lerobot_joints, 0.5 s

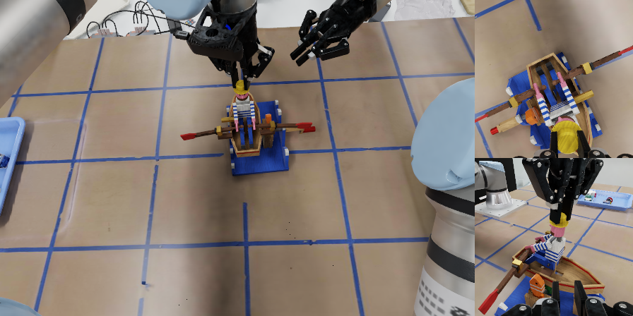R joints 83 -37 39 -40 -44 -152, 682 -136 222, -46 78 -43, 86 50 0, 19. L joints -110 -123 -60 -92 86 -178, 606 -7 238, -11 -4 -99, 36 93 -8, 23. Camera 226 -16 698, 41 4 -91, -2 -100 -5
{"right_j1.pos": 82.6, "right_j2.pos": -37.3, "right_j3.pos": 39.2, "right_j4.pos": -39.6, "right_j5.pos": -44.0, "right_j6.pos": -151.7, "right_grip.pos": 21, "left_j1.pos": -110.0, "left_j2.pos": -123.0, "left_j3.pos": -60.5, "left_j4.pos": -91.5, "left_j5.pos": 85.8, "left_j6.pos": -178.1, "left_grip.pos": 26}

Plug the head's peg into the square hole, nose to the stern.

{"right_j1.pos": 82.6, "right_j2.pos": -37.3, "right_j3.pos": 39.2, "right_j4.pos": -39.6, "right_j5.pos": -44.0, "right_j6.pos": -151.7, "right_grip.pos": 22, "left_j1.pos": -110.0, "left_j2.pos": -122.8, "left_j3.pos": -61.3, "left_j4.pos": -90.7, "left_j5.pos": 85.7, "left_j6.pos": -177.8, "left_grip.pos": 0}
